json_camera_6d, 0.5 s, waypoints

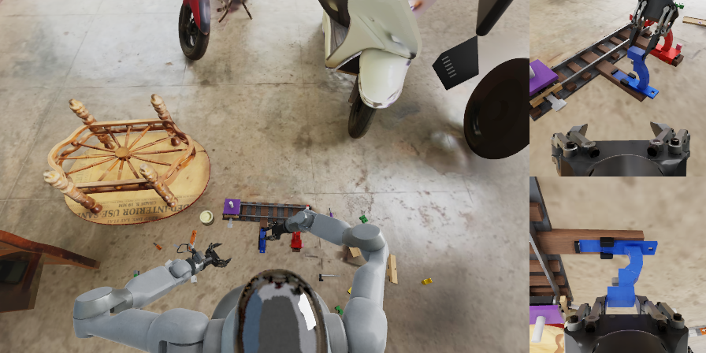R -10 310 1436, -70 36 61, 1 86 -50, 38. L -192 377 1376, 55 -7 83, 64 67 -37, 89. Camera 1541, -1 -47 -88
{"right": {"position": [-0.010, 0.310, 1.436], "rotation": [0.714, 0.348, 0.608, 0.007, 0.864, -0.504], "gripper": 0.038}, "left": {"position": [-0.192, 0.377, 1.376], "rotation": [0.536, -0.737, -0.411, 0.642, 0.672, -0.368], "gripper": 0.089}}

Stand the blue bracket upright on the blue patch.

{"right": {"position": [-0.010, 0.310, 1.437], "rotation": [0.714, 0.348, 0.608, 0.008, 0.864, -0.504], "gripper": 0.050}, "left": {"position": [-0.192, 0.377, 1.376], "rotation": [0.537, -0.737, -0.410, 0.642, 0.672, -0.368], "gripper": 0.089}}
